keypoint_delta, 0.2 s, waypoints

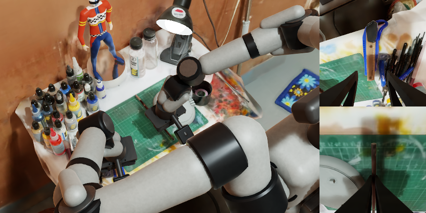R 7 1077 701, -7 99 12, -81 1 -59, 4. L -119 1028 546, -4 99 14, -96 0 -28, 44. Camera 1105, 0 81 58, 100 0 0

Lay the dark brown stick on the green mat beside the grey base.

R499504502495501497502501502 L500500500495500499504500501
